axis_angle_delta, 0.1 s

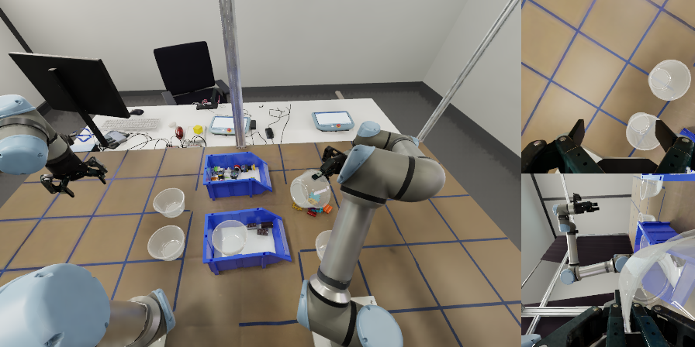R 506 -320 252, -50 87 1, -1 1 -100, 8. L 425 472 348, 4 2 -100, 52 -85 0, 90. Camera -48 -67 901, 67 -4 -74, -6 -100 0

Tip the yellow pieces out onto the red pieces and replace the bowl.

right position: -1.1 1.9 0.1; rotation: -0.86 -0.51 0.00 15.8; gripper: 0.8
left position: 0.0 0.0 0.0
